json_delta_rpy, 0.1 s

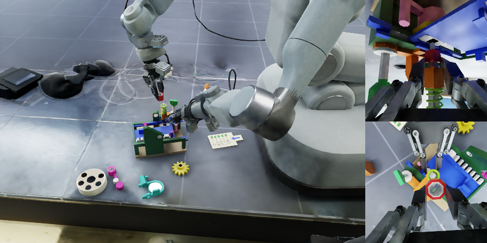R 442 -62 208, -19 14 -97, 57 82 0, 27. L 424 -50 99, 65 -46 -61, 58 81 0, 23. Camera 368 863 873, -1 -76 -65, -100 2 0

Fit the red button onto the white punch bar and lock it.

{"right": {"position": {"x": -3.3, "y": 2.5, "z": -1.5}, "rotation": {"roll": 0.3, "pitch": 0.2, "yaw": -0.1}, "grip": 0.00}, "left": {"grip": 0.19}}
